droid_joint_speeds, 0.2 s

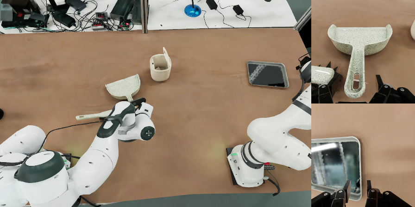R joints -43 55 -9 -61 23 98 -46, 533 -987 104, 5 38 -92, -13 -91 -39, 33. L joints 44 -52 -118 -132 3 151 -104, 312 88 72, 70 25 -67, 34 -94 1, 66. Camera -173 -12 1133, 43 -3 -90, -4 -100 1

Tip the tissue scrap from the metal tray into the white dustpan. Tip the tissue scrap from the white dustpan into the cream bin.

[0.00, 0.00, 0.00, 0.00, 0.00, 0.00, 0.00, 0.61, 0.00, 0.00, 0.00, 0.00, 0.00, -0.01, 0.00, 0.21]
